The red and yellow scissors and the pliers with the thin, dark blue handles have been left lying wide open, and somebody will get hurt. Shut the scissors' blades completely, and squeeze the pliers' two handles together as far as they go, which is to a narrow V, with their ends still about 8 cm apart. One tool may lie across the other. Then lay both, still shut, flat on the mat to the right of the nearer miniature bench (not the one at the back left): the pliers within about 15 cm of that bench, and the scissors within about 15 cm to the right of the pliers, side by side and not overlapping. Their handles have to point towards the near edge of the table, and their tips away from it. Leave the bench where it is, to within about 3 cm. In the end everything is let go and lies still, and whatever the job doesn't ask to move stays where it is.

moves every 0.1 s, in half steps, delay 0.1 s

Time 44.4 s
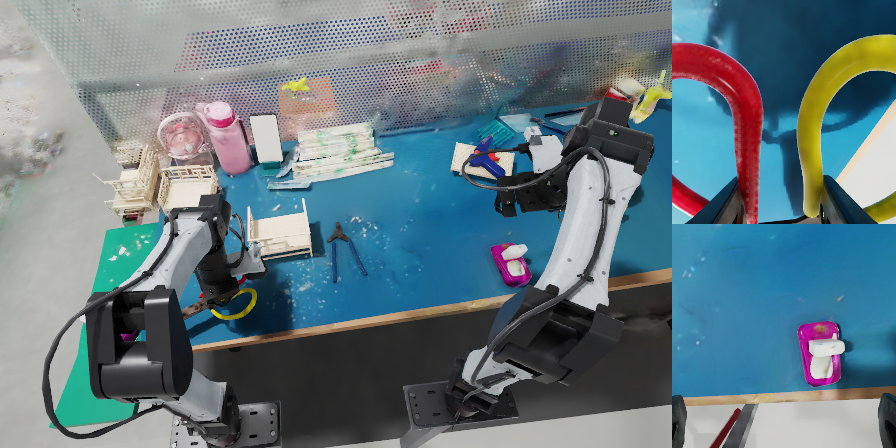C556 R582649359495591541599501511097 L436697336487599495542501409037

L633510522504542502490
L632512528502524502490
L634512534502512502490
L638510537504508502490
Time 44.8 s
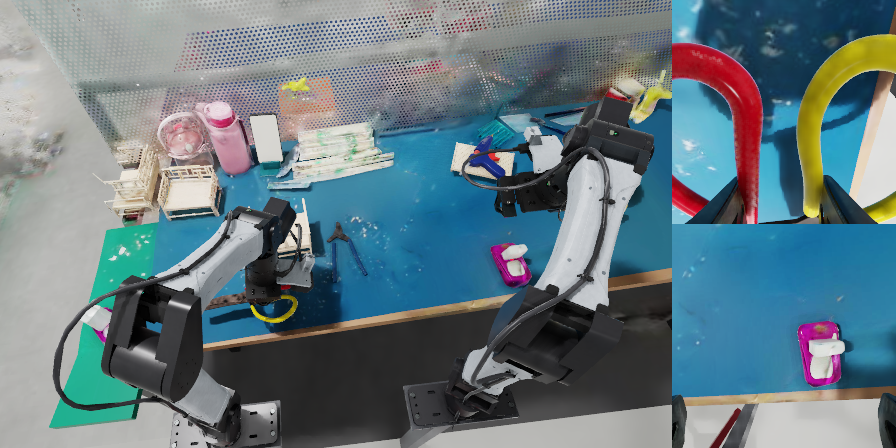C556 R582649359495591541599501511097 L459698338486599500512501401037

L638510531502506500490
L638512529502506500490
L637514525500506502490
L637514523498508504490
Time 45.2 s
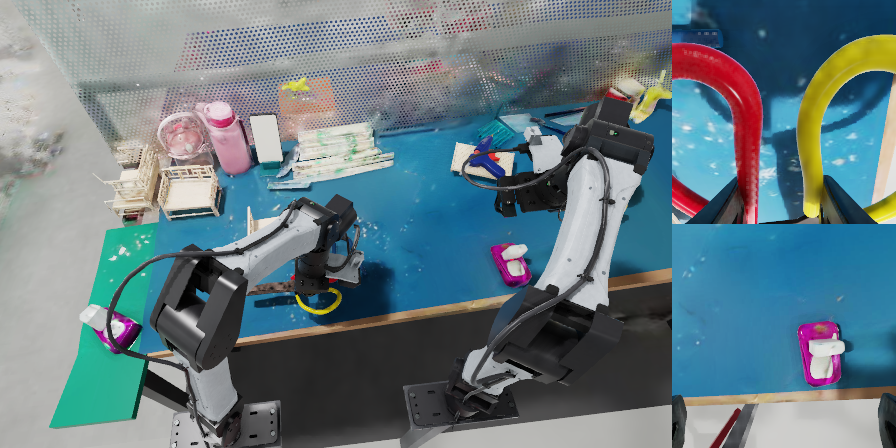C556 R582649359495591541599501511097 L483699343486599504502504400037

L637514521498510504490
L635516520498518504490
L631518520496526506490
L611518527496552506490
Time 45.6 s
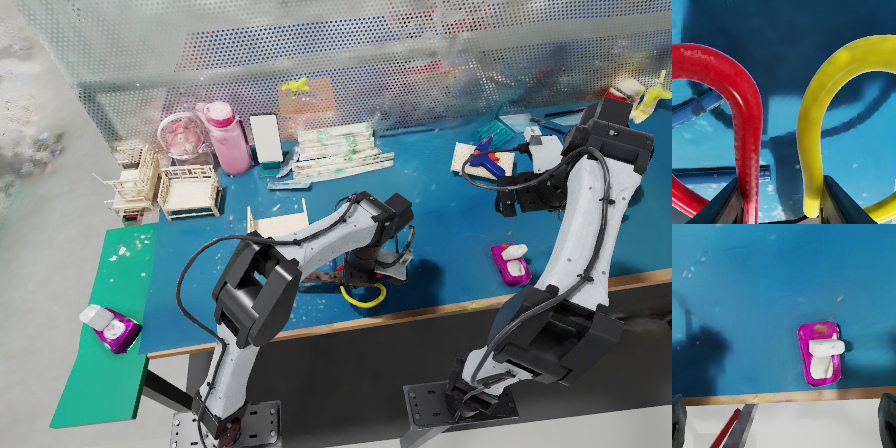C556 R582649359495591541599501511097 L508700348488599507491506401037

L594520534496576508490
L562520534495596510490
L548520539495608510490
L536520540497614512490
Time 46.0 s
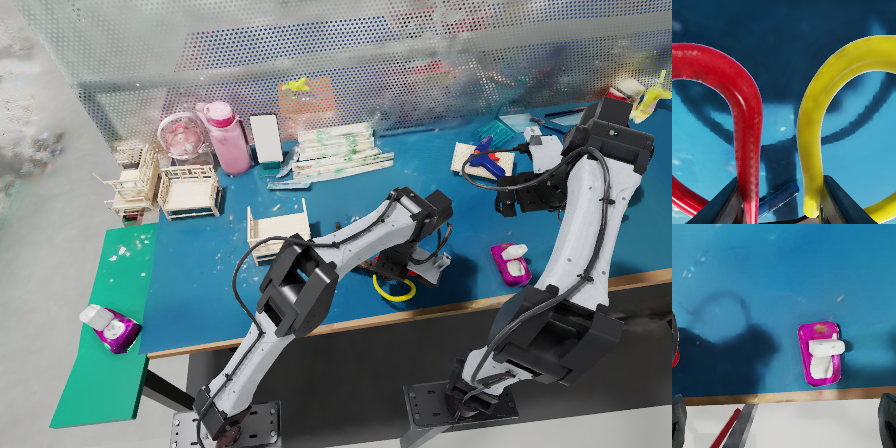C556 R582649359495591541599501511097 L526702354492599511452506413037

L535520542499618510490
L530524540499608510490
L526526538500598508490
L520536535500576506490
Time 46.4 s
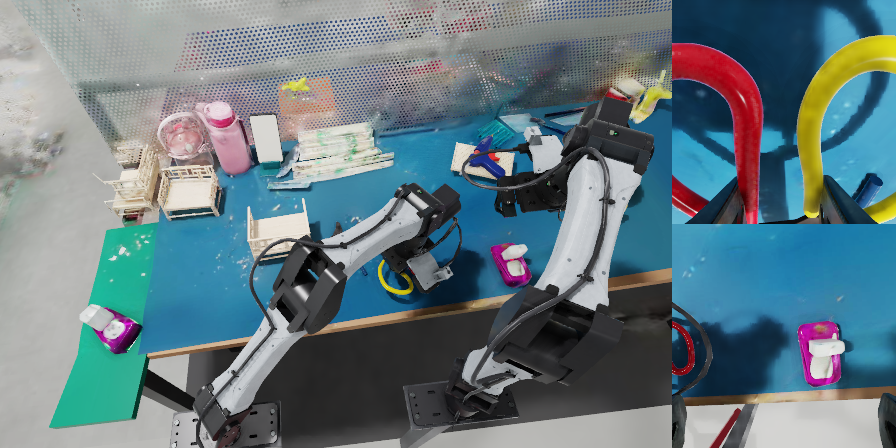C556 R582649359495591541599501511097 L531703358496599513417504444037

L516546531500560504490
L510550525500538502490
L511550523500522500490
L507546516500512500490
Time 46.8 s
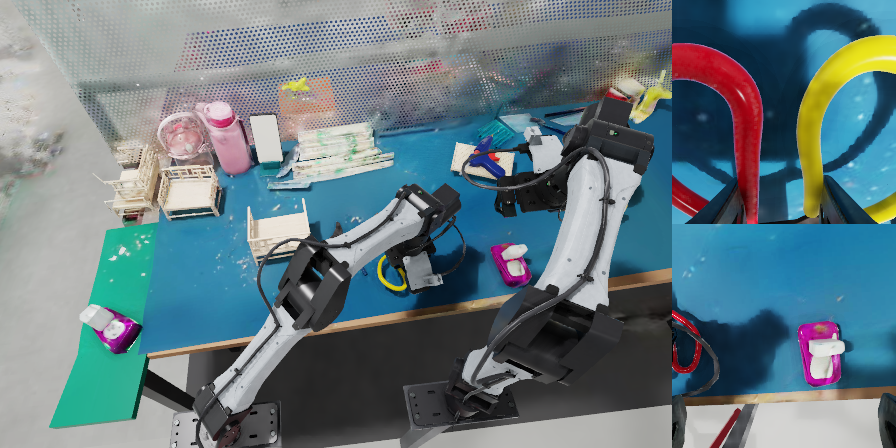C556 R582649359495591541599501511097 L533707362498599515405502470037

L505544512498506500490
L501540510
L501534508
L500530508
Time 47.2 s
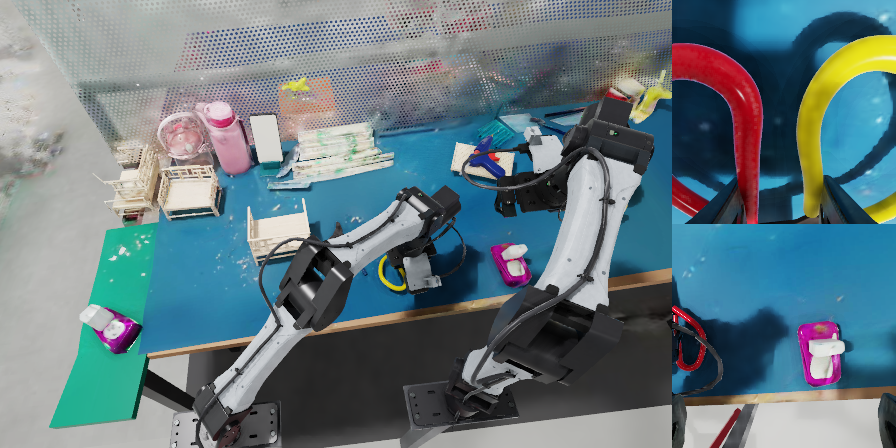C556 R582649359495591541599501511097 L534709362499599515404503473037

L498530506
L498530506
L498530506
L498524506
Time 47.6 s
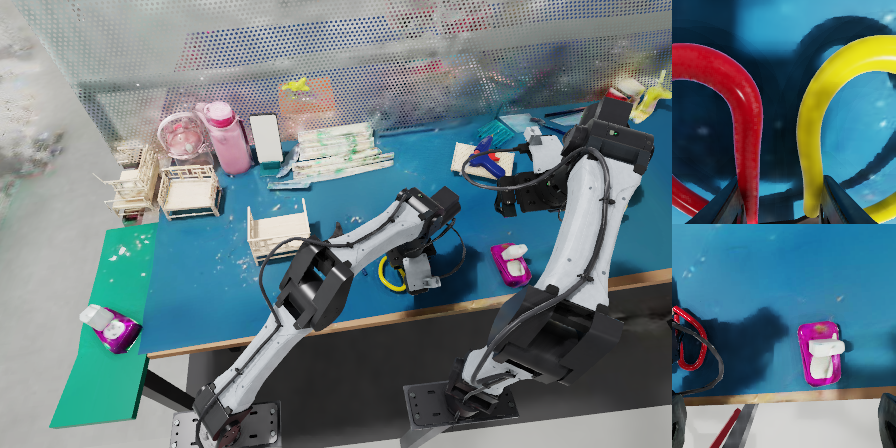C556 R582649359495591541599501511097 L534710363499599515404503473037

L500516504
L500506502
L500504500
L500504500
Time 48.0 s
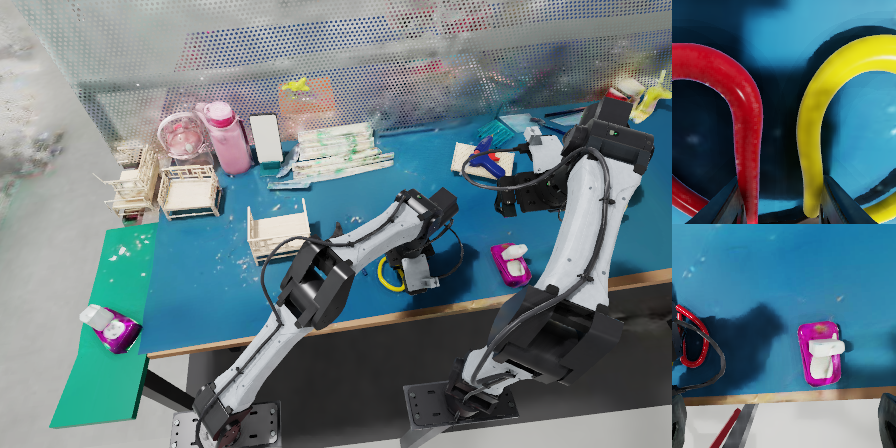C556 R582649359495591541599501511097 L533712363499599514404502473037

L500504500
L500504500
L500504500
L500504500
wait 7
L500502498500500502517
L500502498500500502517
L498474496498500502516
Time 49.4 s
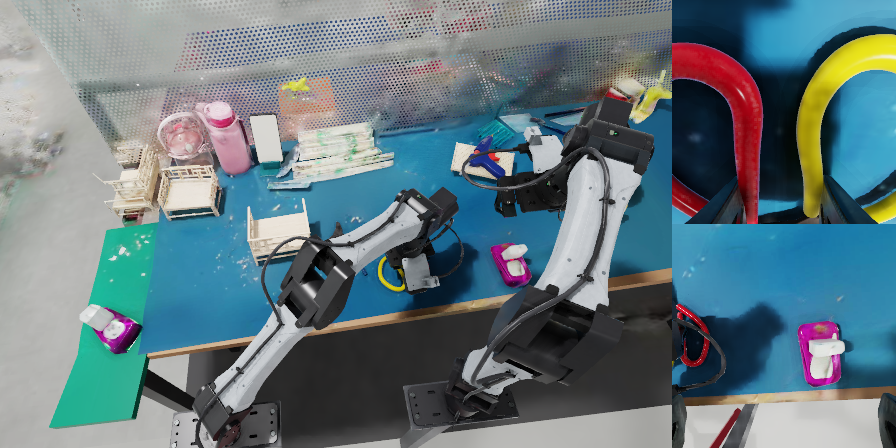C556 R582649359495591541599501511097 L534712364499599515404503473045

L493446492
L479402479498494502500
L466366466500488502500
L441350442500474502500
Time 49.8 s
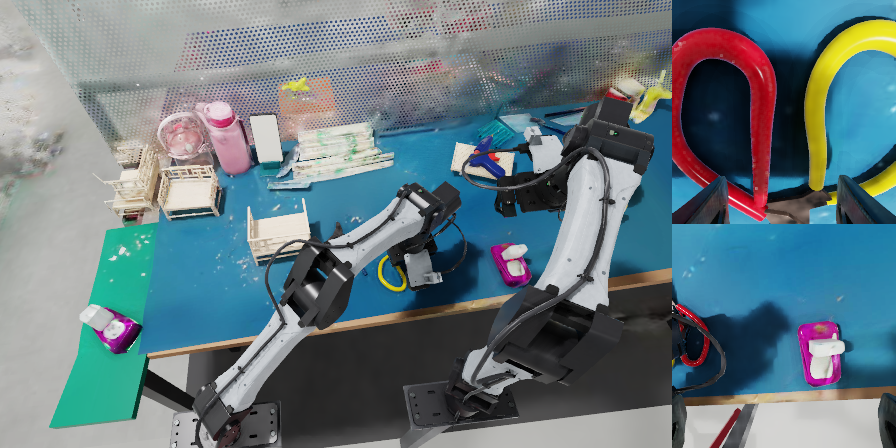C556 R582649359495591541599501511097 L534708363498599513404502473053

L428328429504462498500
L421314419510454493500
L421318417515450487500
L432354430515456487500
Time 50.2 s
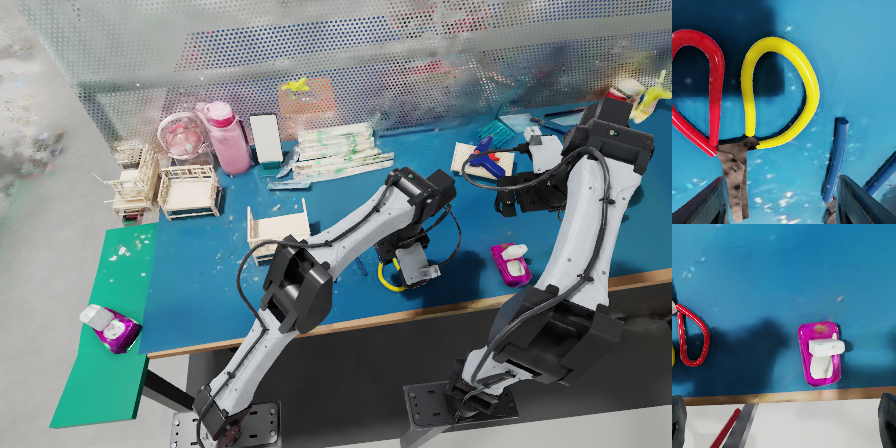C556 R582649359495591541599501511097 L524689355496599512409502458053

L446388441515462487500
L466432462510474493500
L479458477508484497500
L491470487508490499500
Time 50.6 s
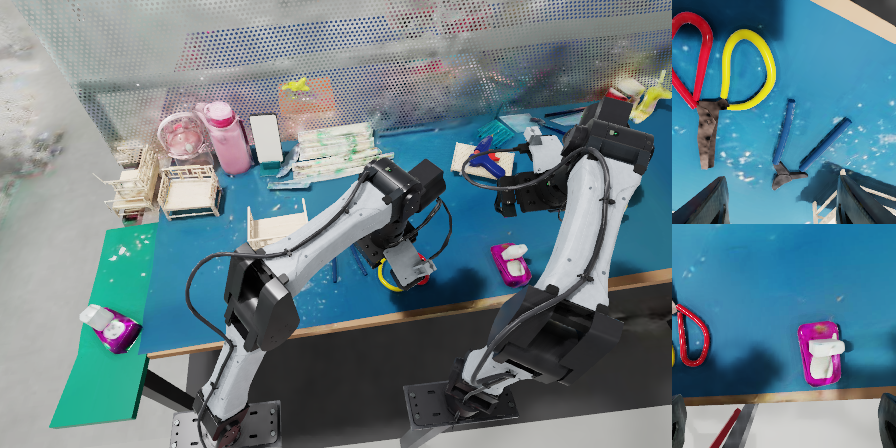C556 R582649359495591541599501511097 L517675348499599515418508444053

L491472487508494499500
L491472487508496499500
L493472488508498499500
L495468492508498497500
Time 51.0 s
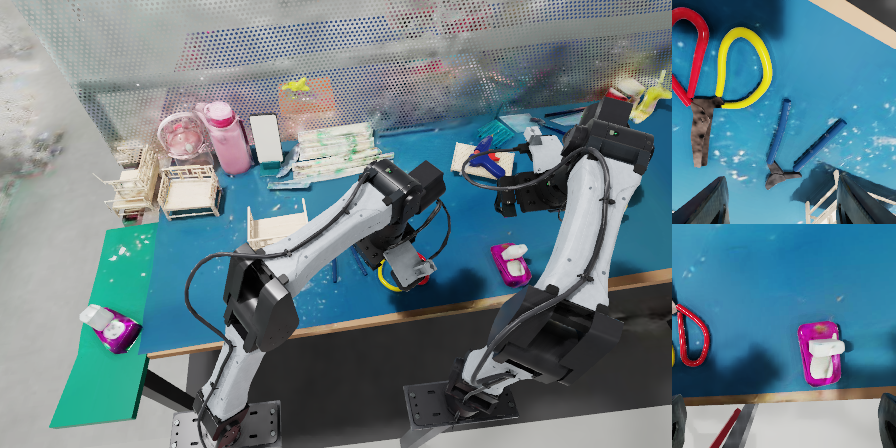C556 R582649359495591541599501511097 L516675347498599516419507442053

L496470496506498496500
L496482498
L498496500
hold
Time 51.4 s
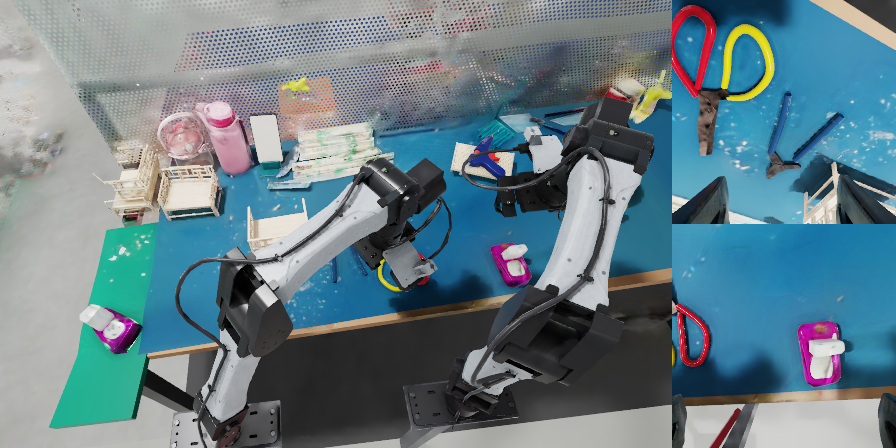C556 R582649359495591541599501511097 L516671346499598518420510441053

hold
hold
hold
L502502502
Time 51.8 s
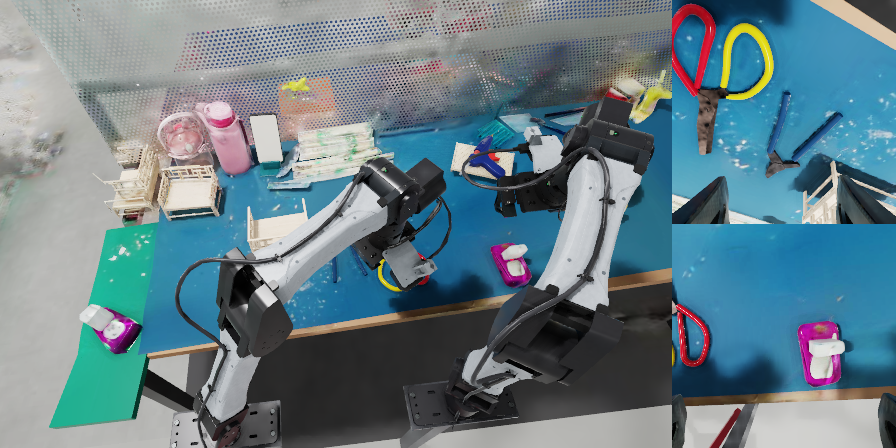C556 R582649359495591541599501511097 L516671346500598519420511441053

L502504502
L500506500
L500506500
L500508500
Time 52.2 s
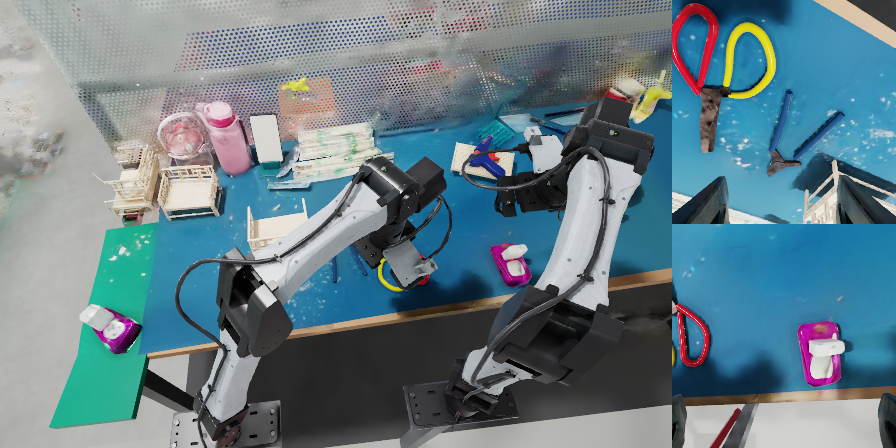C556 R582649359495591541599501511097 L516670346500598519420511441053

L500506500
L500508500
L500506500
L500506500
L500506500
L500506500
L500506500
L500506500
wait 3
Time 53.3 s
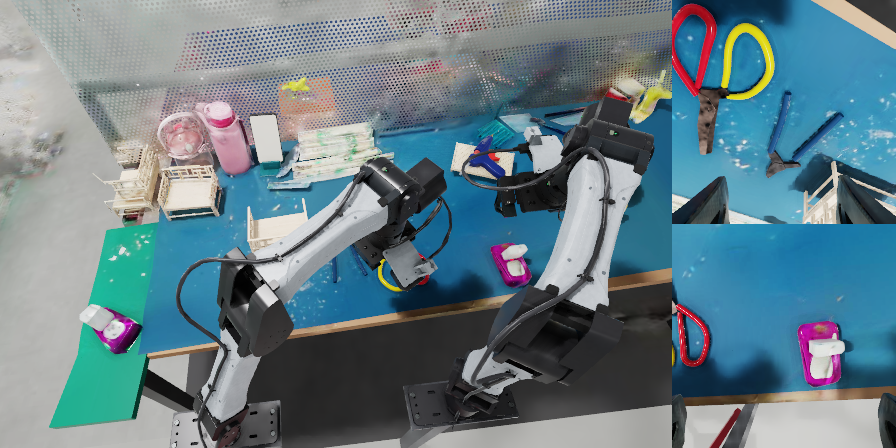C556 R582649359495591541599501511097 L516671346499598518420510441053

hold
hold
hold
hold
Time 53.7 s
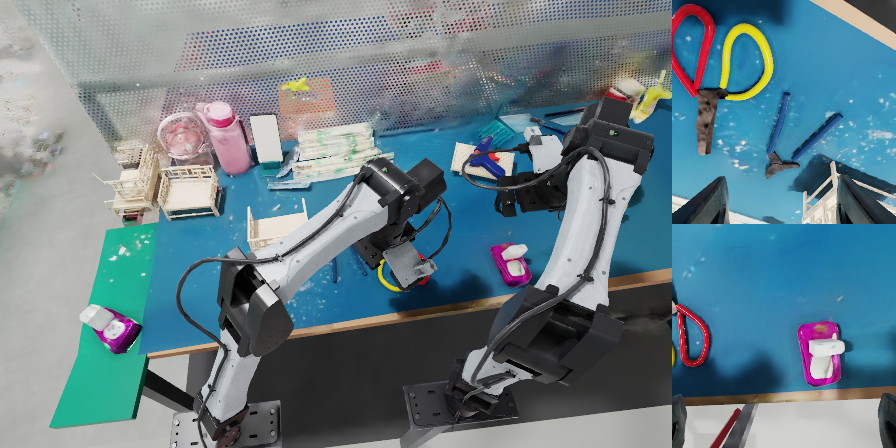C556 R582649359495591541599501511097 L516671346499598518420510441053

hold
hold
hold
hold
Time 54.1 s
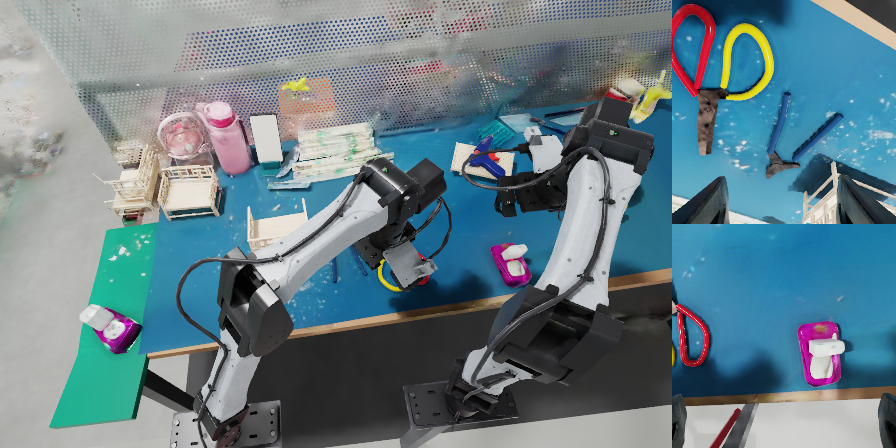C556 R582649359495591541599501511097 L516671346499598518420510441053

done
